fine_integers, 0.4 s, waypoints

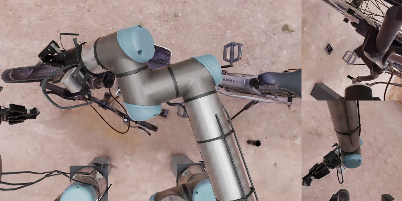R 414 257 899, -8 79 -61, 63 51 58, 54. L 304 448 502, 2 -89 -45, 44 -39 81, 34. Camera 299 21 1610, 5 -5 -100, -1 -100 5
41436,25699,89948,-8044,-23967,-11324,5431,30363,44826,50167,19891,4788,-2661,3423

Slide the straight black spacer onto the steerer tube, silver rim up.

40441,26292,89827,-8194,-23998,-11347,5405,34048,39267,67791,19807,-43,-119,35
